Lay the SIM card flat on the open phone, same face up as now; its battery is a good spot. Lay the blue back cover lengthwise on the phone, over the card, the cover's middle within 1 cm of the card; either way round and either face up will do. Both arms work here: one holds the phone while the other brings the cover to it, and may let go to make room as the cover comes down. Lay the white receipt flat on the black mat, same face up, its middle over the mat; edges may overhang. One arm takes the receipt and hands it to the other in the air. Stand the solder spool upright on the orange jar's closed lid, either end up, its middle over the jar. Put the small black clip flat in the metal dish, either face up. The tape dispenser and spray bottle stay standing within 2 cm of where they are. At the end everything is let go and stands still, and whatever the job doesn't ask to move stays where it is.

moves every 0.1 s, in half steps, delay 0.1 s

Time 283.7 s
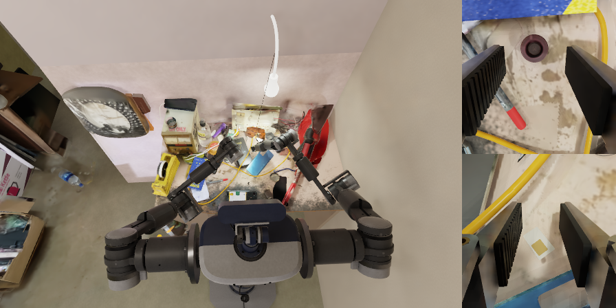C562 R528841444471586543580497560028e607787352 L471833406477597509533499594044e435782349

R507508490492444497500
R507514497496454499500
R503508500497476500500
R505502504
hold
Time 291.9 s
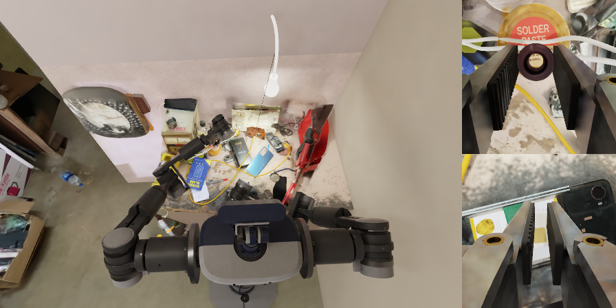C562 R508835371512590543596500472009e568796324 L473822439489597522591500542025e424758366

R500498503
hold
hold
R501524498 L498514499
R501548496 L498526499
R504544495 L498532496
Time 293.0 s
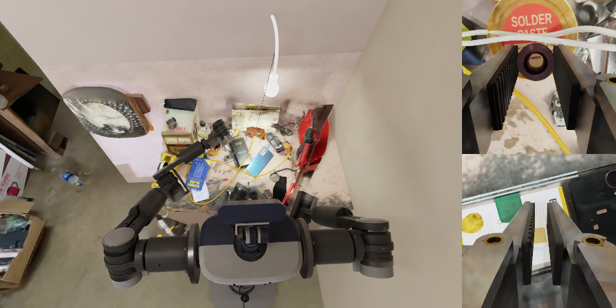C562 R508843371513589543596500472012e571797325 L473830438490597522591500542027e423763365

R500500500500500500516 L500500500500500500513
hold
hold
hold
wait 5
R500470500 L503466492
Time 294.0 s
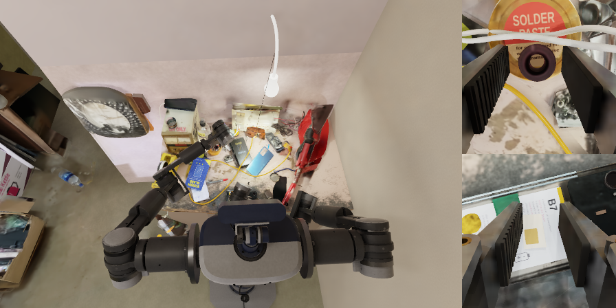C562 R508843371513589543596500472027e571796327 L473830438490597522591500542038e422763365

R500438500 L506432485
R511438535485504507500 L495442459493522500500
R528452567469510512500 L479466433484544498500
R544480589455518517500e521462580 L462492420480554500500
R549502592446520520500e529456586 L455506413477558501500e444536482
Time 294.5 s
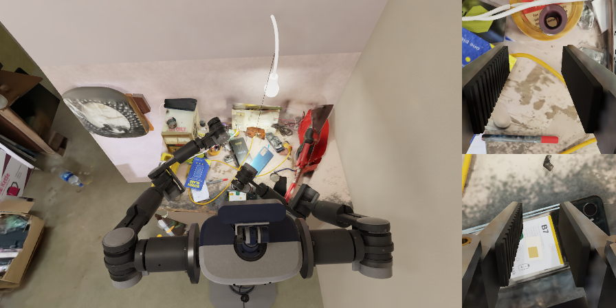C562 R512832378509596526595500468027e570792333 L471820426494599516598503520038e417762365

R541532569467514511500 L451512410477560501496e452540478
R521556535490508503500 L458514408477560498500
R508540506 L455512408476560500495
R506514499 L454512410476560502500
Re513496512 L472508450489532502500e485520487
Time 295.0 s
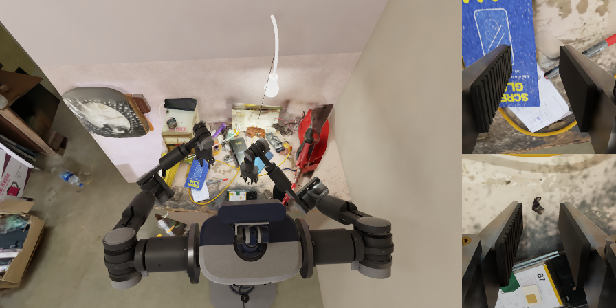C562 R518840389503600506592499461027e575789342 L459823399496600494590501457034e404769361

Re512494514 L489504487e503516490
R505500504 L502502497
hold
hold
hold
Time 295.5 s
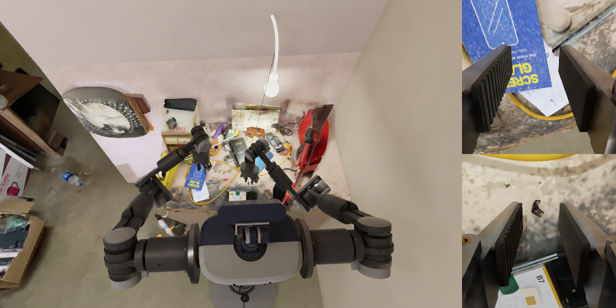C562 R518840390503600507592499461027e576789343 L457823398495600493589501454034e402771360

hold
hold
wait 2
R498518499
R497536498
R498536496
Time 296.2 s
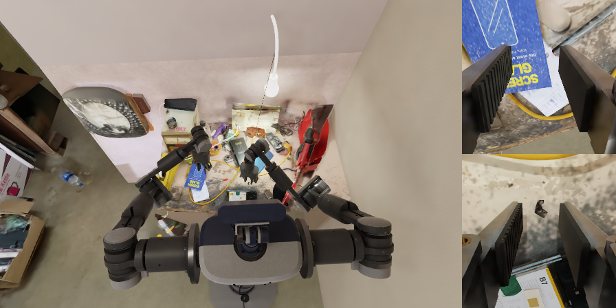C562 R517843390503600507592500461027e577789343 L457823398495600493589501454034e402771360

R501528498
R501514498500500500495e513498507
R501504498500500500495e512496511
R503500502500500500495
R502500501500500500490
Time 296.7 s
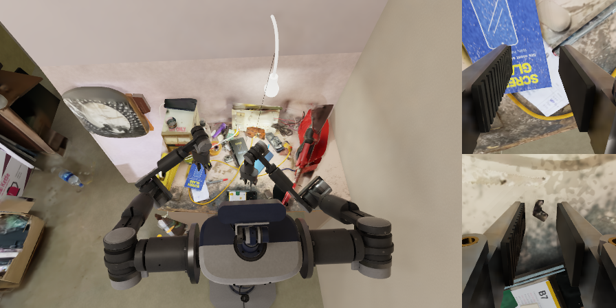C562 R517847389503600506592500461023e579790343 L457823398495600493589501454034e402771360

R500502500500500500495
R499500502500500500490
R500500500500500500492
R500500500500500500495
R500500500500500500495
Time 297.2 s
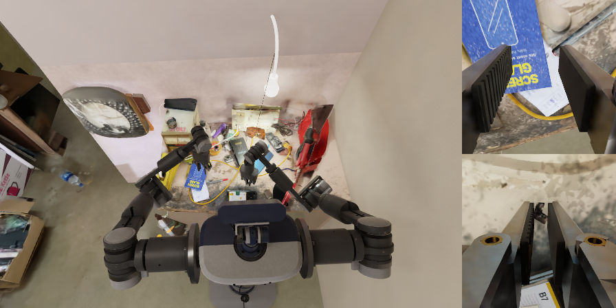C562 R517846390503600507592500461010e579790343 L457823398495600493589501454034e402771360

R500500500500500500495
R501500498500500500495
R500500500500500500505
hold
hold
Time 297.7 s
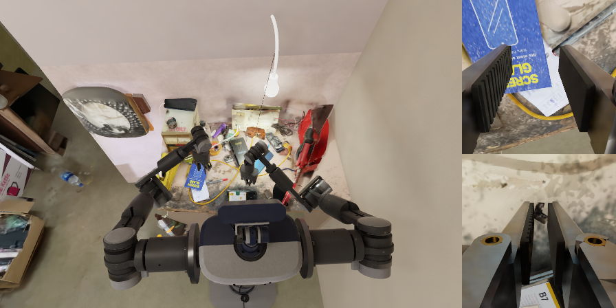C562 R517846390503600507592500461010e579790343 L457823398495600493589501454034e402771360

hold
R508462489 L499510464493530507500
R518422479 L497520429487560515500
R558428502508520496500 L498524417487568518500e539528487
R600452526514542491500 L500524416487568518500e548542475
R620472535515548489500 L507528411485568517500
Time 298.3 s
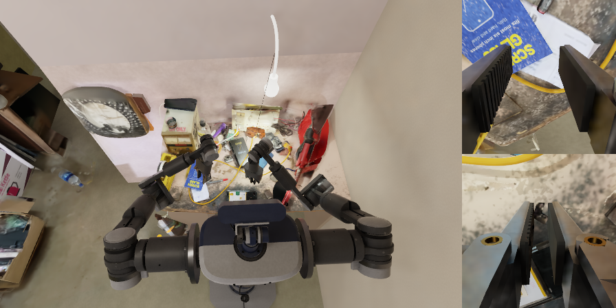C562 R530834389508599510585498447010e583790345 L456828382479597489557503418034e407775357

R623480538515550489500 L504528414484570518500
R606512538510536493500 L491546441491544513500e522550459
R585540537507518497500 L484564468496518505500e506566445
R549530518502508497500 L490544476496504499500
R518510503 L495514489
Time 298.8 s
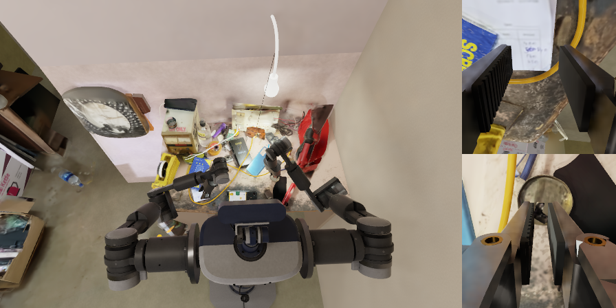C562 R554837397518597515567499426010e594793344 L454839369467594491526500403034e412784350

hold
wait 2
R497520500 L494518498
R495538504 L488536496
R500538500 L485536494e501536464
R503528500 L486528495e512540457
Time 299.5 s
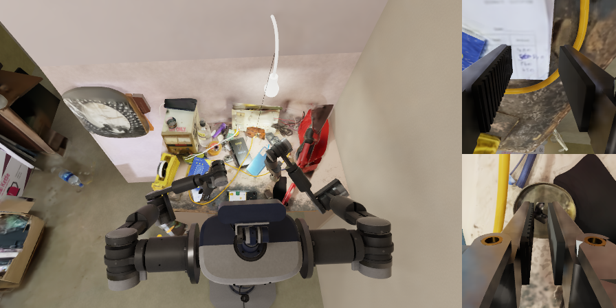C562 R553841398517597515567500426010e596795343 L451843370466594493525501403034e410787347

R503514500500500500514 L500518490498500499495
R501506498500500500510 L502506494498500499495
R500502500500500500507 L501500498500500500490
L500500500500500500490
L500500500500500500490
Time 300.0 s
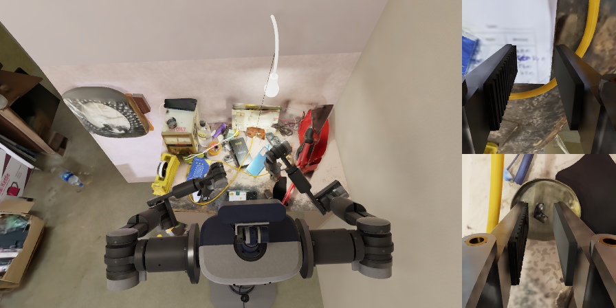C562 R553843398517597515567500426018e596795341 L451845368467594492526501403022e411792343

L500500500500500500490
L500500500500500500490
L500500500500500500492
L500500500500500500494
L500500500500500500495
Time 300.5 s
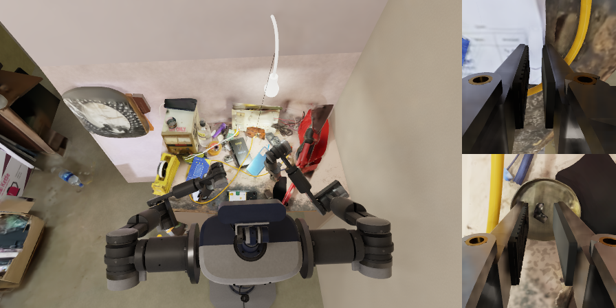C562 R553843398517597515568500426018e596795341 L451845368467594492526500403008e411792343

L500500500500500500495
L500500500500500500495
L500500500500500500505
hold
hold
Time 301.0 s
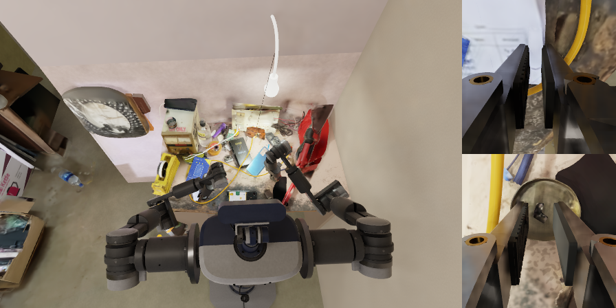C562 R553843398517597515568500426018e596795341 L451845368467594492526500403008e411792343

hold
L501478496
L502454494
R500480500 L513462472488500496500e540514482
R500460500 L522478449478500494500e547522470
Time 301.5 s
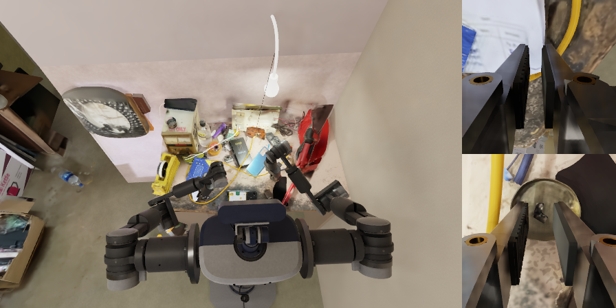C562 R553843397518597515567499426018e596794343 L451839366467594489525497403008e414792343

R459438492495464504500 L532486432464498489500
R419424483489428509500 L531482434457500488500
R413428491491418509505 L523450472476500492500
R421440497496418505505 L516422505495500496500
R430454501499416502512 L508416533506500499500e508450553
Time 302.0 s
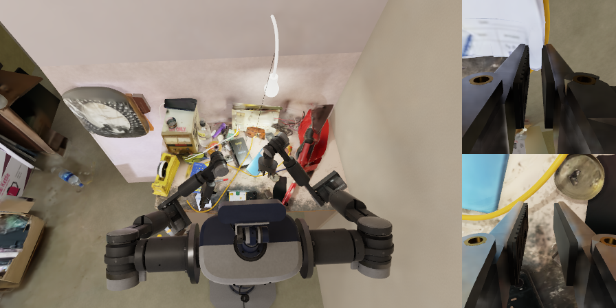C562 R536827394504599513597499476021e593786351 L456829354472590466525472407008e423791342

R434462506500416500510 L503422547512500501500e493438564
R438466507503418500515 L490432565516500505500
R436466506503418500511 L492442566519500504500
R435470507500418500515 L495452565521500505500
R436470510500416500510 L497460565522500506500e474436553
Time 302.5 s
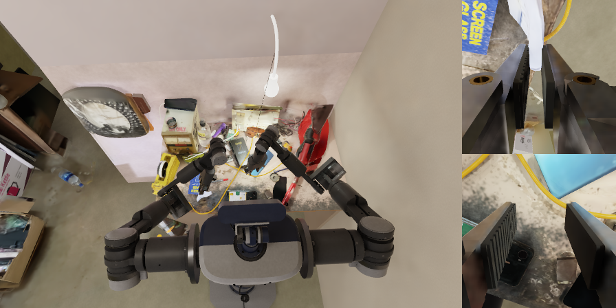C562 R518818395493599512584499554040e592776360 L456813369470593478526486404008e422779354

R439474513506422512512 L505472565523498489500e447446546
R441476514510430527508e526506502 L503478571523498475500
R451484514509436541509e556538484 L509484566520496462500
R453488510510438551506 L513488564518496459500
R462494515510440554507 L510490557516496465500
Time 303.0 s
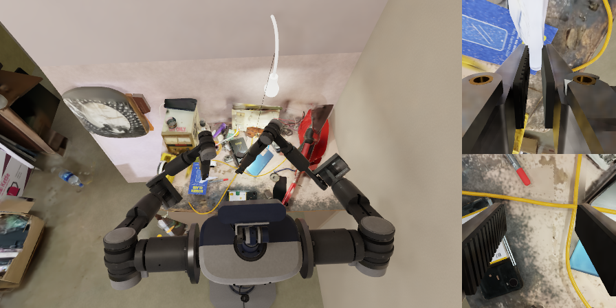C562 R502812397463593507533506594052e595774362 L460808384491599495525497403008e412772360

R461498516508440553506 L509490549514496471500
R463500517507442552508 L507492535506498485500
R458498517507442552506 L504492522
R475500511502470528500e471504496 L505494511
R492500504495496506500e480504498 L502496504
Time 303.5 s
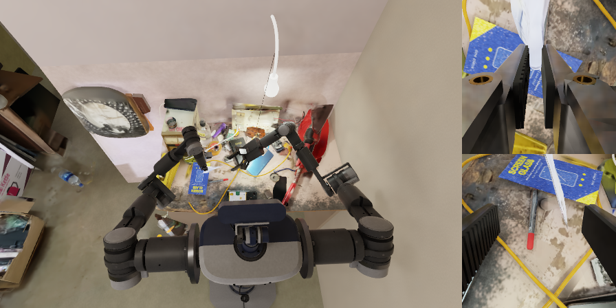C562 R491811401427566481474499597060e603781358 L462805394508600502527500404008e404773359

R496496499
hold
hold
hold
hold
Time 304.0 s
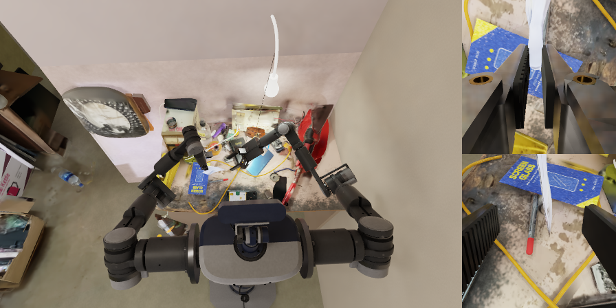C562 R491811400427565481474499596060e601782357 L462805394508600502527500404008e405773359

hold
hold
hold
hold
hold
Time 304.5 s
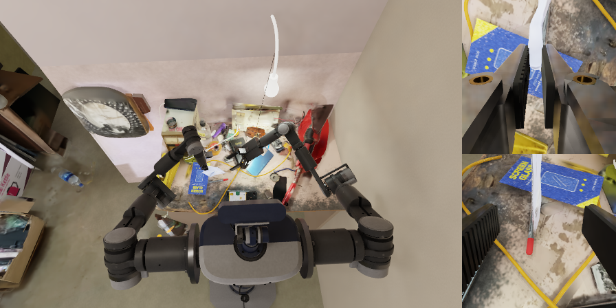C562 R491811400427565481474499596060e601782357 L462805394508600502527500404008e405772359

hold
hold
hold
hold
hold
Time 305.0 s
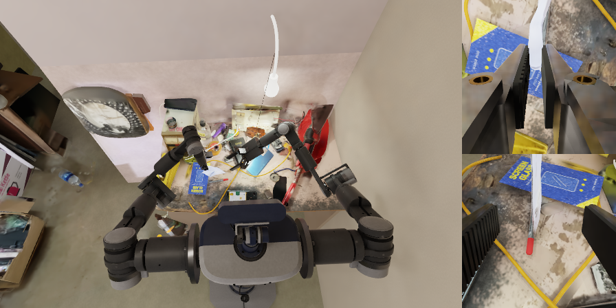C562 R491811400427565481474499596060e601781357 L462805394508600502527500404008e405772359

hold
hold
hold
hold
hold
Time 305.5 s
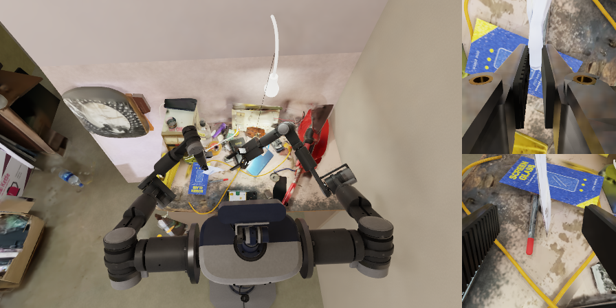C562 R491811400427565481474499596060e601781357 L462805394508600502527500404008e405772359

hold
hold
hold
hold
hold
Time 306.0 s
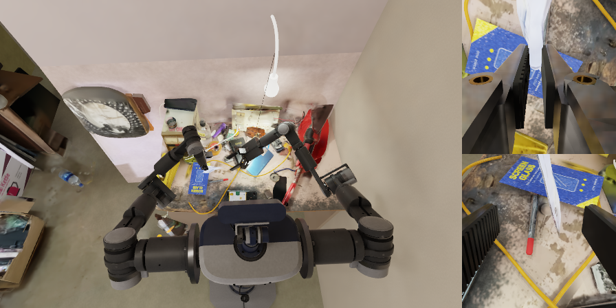C562 R491811400426565481474499596060e601781357 L462805394508600502527500404008e405772359

hold
hold
hold
hold
hold
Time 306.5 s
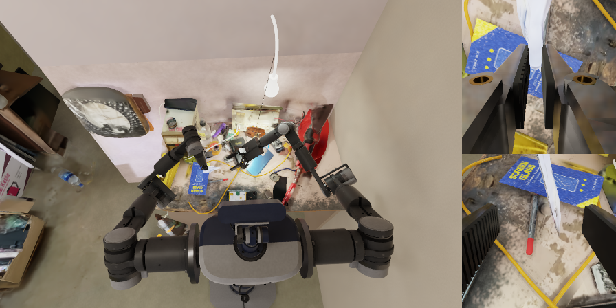C562 R491811400426565481474499596060e601782357 L462805394508600502527500404008e405772359

hold
hold
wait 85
R475518497497500510500
R449536492496500519500
R447544484495502511500
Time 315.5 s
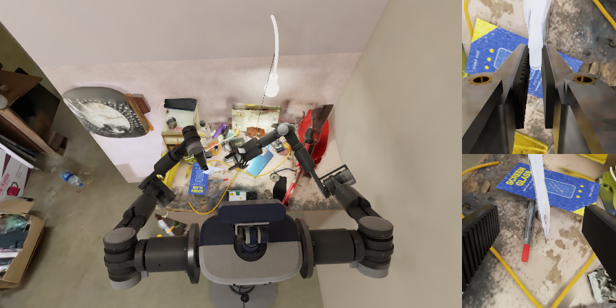C562 R486814400422560480473498596060e599783356 L462805394508600502527500404008e405772359

R451538482
R471518489499500502495
R489504495499498502495
R498500499500498500495
R500500500500500500490
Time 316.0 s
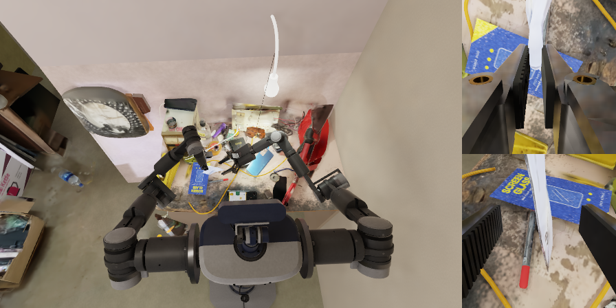C562 R479819398421558479474499596055e594786353 L462805394508600502527500404008e405772359

R500500500500500500490
R500502500500500500490
R500500500500500500490
R500500500500500500490
R500500500500500500490
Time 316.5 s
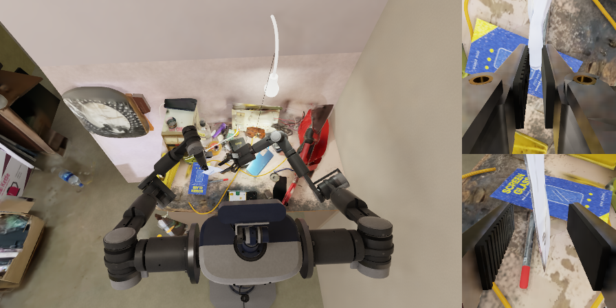C562 R479819398421558479474499596034e594786353 L462805394508600502527500404008e405772359

R500500500500500500490
R500500500500500500490
R500500500500500500490
R500500500500500500490
R500500500500500500490
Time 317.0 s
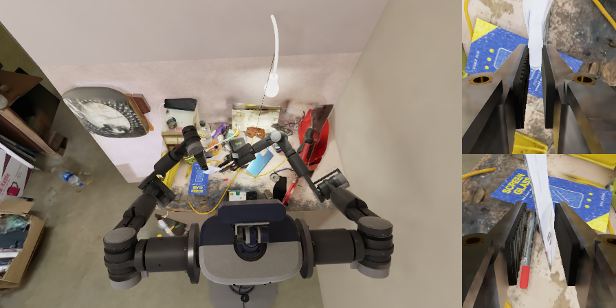C562 R479819398421558479474499596015e594786353 L462805394508600502527500404008e405772359

R500500500500500500492
R500500500500500500494
R500500500500500500495
R500500500500500500495
R500500500500500500495
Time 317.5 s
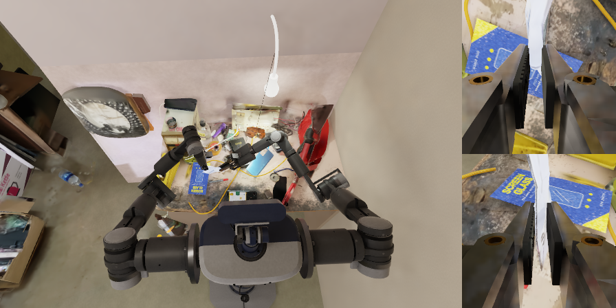C562 R479819398421558479474499596008e594786353 L462805394508600502527500404008e405772359

R500500500500500500505
hold
hold
hold
hold
L500500500500500500532
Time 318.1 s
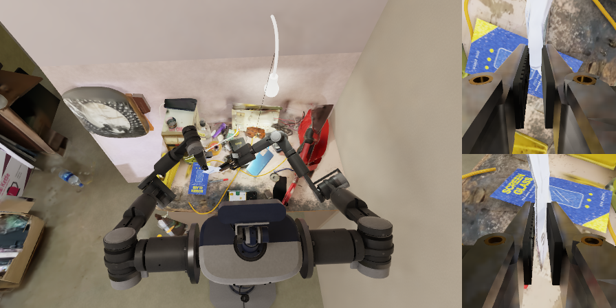C562 R479819398421558479474499596008e594786353 L462805394508600502527500404008e405772359

L500500500500500500532
L500500500500500500524
L500500500500500500507
hold
hold
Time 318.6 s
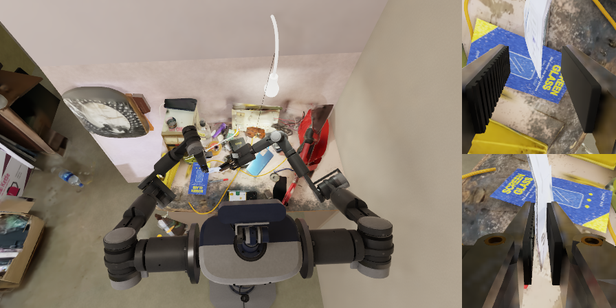C562 R479819398421558479474499596008e595786353 L462805394508600502527500404038e405772359

hold
R529504501503516475500 L481472496498490503500
R558508502508534449500 L459446492496480505500
R567502499510538445500 L456474493495462511500
R564496494506540450500 L457514488491446516500
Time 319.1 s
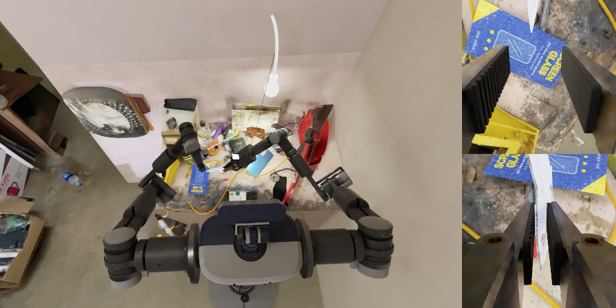C562 R489820398438579495496503600008e597784354 L455799393503600501543499410038e406772359

R555492488502546457500e479488509 L464536479490442517500
R548490485500552463500e460492503 L467542474489440519500
R541488478497554466500 L476544468486440512506
R542488476496554465500 L483546463485440507506e502532477
R541486478496554465500 L492550457484438505509e498536472
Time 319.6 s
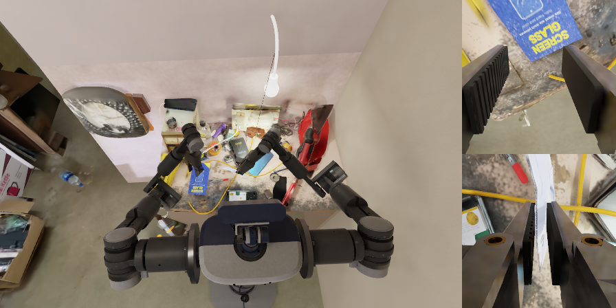C562 R505820395477596515547498588008e590779357 L448809386493599488586500449041e410778355

R541486478496554465500 L493550455484438505507
R542488476496554465500 L497552456486446505508
R540490475495554466500 L499554460488454503506
R550494472494556468500 L500560470492476501500e477530471
R561496470492558470500 L500564480e463522476
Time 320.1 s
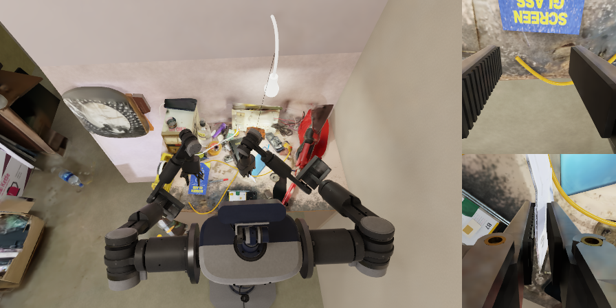C562 R519818389517598511583480552008e574773357 L448823377499597475600499491049e410787347

R571500470491560471500 L490538490
R577504469490562473500 L494512495
R581508467489562475500
R582510468489562475500e518506506
R582510468490564476500e526508509
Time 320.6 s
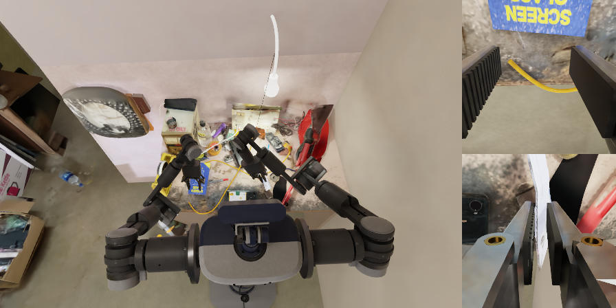C562 R540819380541590486591459502008e571772356 L447828375498596474600499491049e407789345

R589510473490564473500 Le486494505
R576518476491548481500 Le485494507
R564526477494532488500 L496500502
R546532484497516493500
R530536490
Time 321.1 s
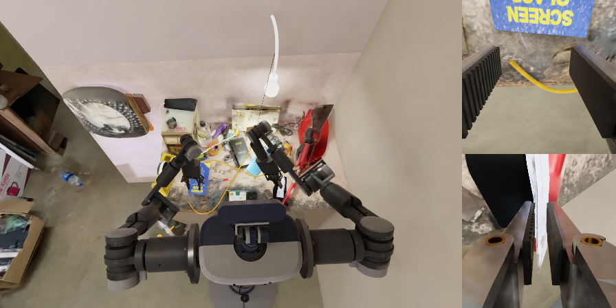C562 R558824374544582464579445472008e578776356 L446828375498597474600500491049e405789345

R507538497
R488538503
R479538505e489492502
R476538505e486488505
R484540505
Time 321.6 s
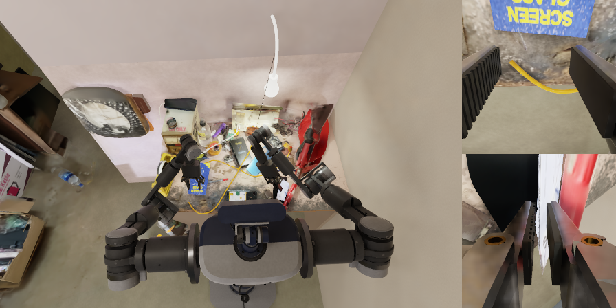C562 R556834375544582464579445471008e579779355 L446828375498597474600500491049e405789345

R485542504
R497538498
R507532493
R508518496
R503506500 Le492496504
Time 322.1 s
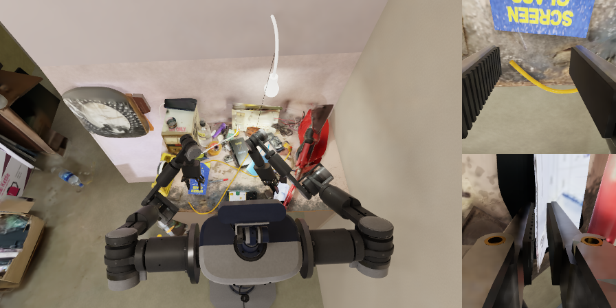C562 R554842375544582464579446471008e577779354 L446828375498597474600500491049e405789345

Le492496504
hold
hold
hold
hold
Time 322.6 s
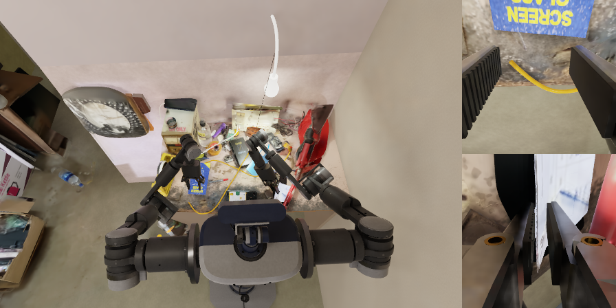C562 R555843375544582464579445471008e578779354 L446828375498597474600500491049e404788346

hold
hold
hold
hold
R498496499500500500514 L521514491502472501495
R496490502500500500506 L542530483502444501495
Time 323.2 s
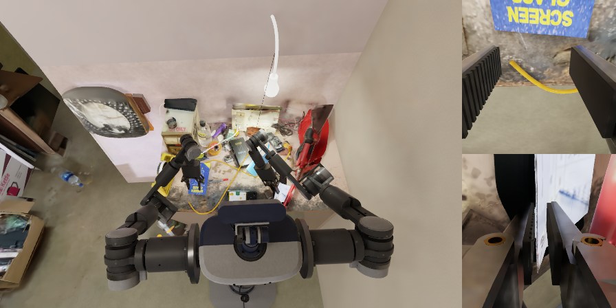C562 R555843375544582464579445471010e577779354 L447829375499597475600501501049e406790343

R495490504500500500517 L553538474501438498495
R493490503500500500512 L553536474503436500490
R474480508500500500509 L552538473503440500495
R453470518 L549540474502446497490
R444454533520506510500 L531548478500470497490
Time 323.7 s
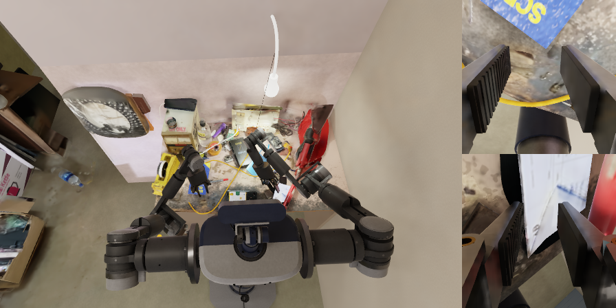C562 R550838377545582464578445471025e576777355 L460839370512598482583501556036e412799332

R447444543539512518500 L517554483498494499495
R458464571544514525514 L494532501500504500493e472502497
R468484595543514529514e543512509 L482510514499506502500e467490518
R474500610539512531527e547512510 L474500526500506503500
R480510619538510530520 L476500527500508500500
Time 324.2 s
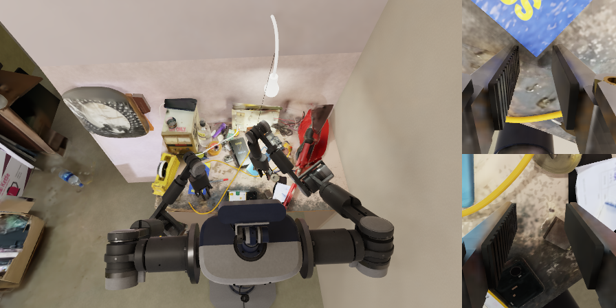C562 R538830398520598494583480448042e579777356 L460845371512597481583500555023e410802329

R480514619536510529529 L476500527500508500500
R481514617533510529520 L476500527500506500500
R500530584520508520516 L477500528500506500500
R518546553507504507507 L476500527500506500500
R515532523 L489480505
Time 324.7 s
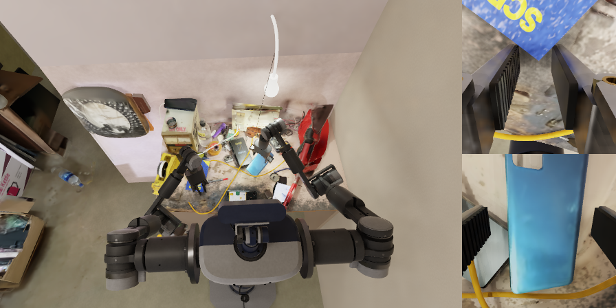C562 R535837424501598518580510441072e587781355 L454845378512597480587500549023e406799333

R506510505 L502460480
L479460458489492492500
L454466444474484481500
L434474442468480479500
L430476444468480479500
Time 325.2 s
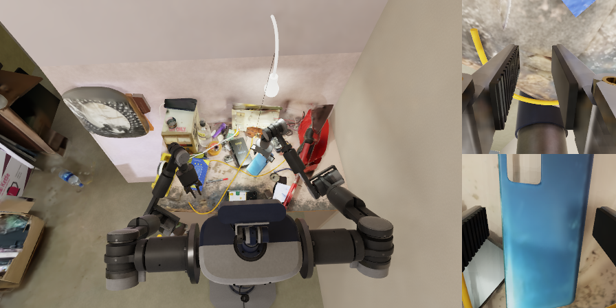C562 R536838424501599517580509441072e588782355 L446836367523591466583500556023e404800330

L459506451481486486500
L489536457492492494500
L500528470495496496500
Re509498504 L500508490
Re509498504
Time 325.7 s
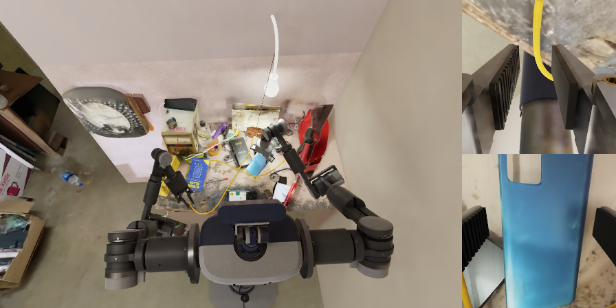C562 R535838424500599517580510441072e588782355 L441839358532585459578500563023e400804322

hold
hold
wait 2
L506516492
L512530484
L511530481
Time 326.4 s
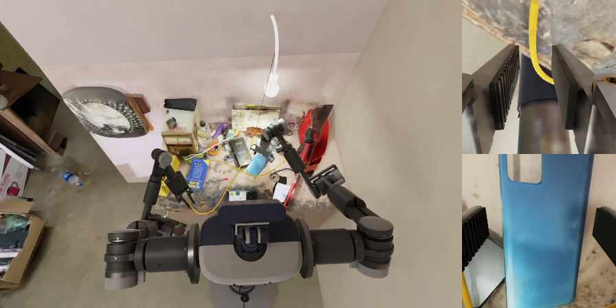C562 R536838424501599517580510441072e589781356 L442842357533585460578499563023e400804321

L508524486
L503512492499502502495
L501504496499502502495e511504495
L501500498500500500490e510502497
L504500498501500498490
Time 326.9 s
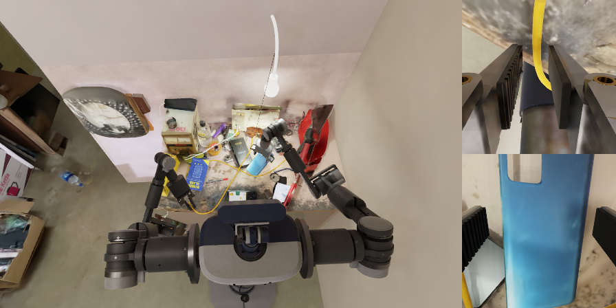C562 R536838424501599517580510441072e589781356 L443845355532586460578500562017e400806319

L500500500500500500491
L500500500500500500494
L502500501500500500495
L500500500500500500495
hold
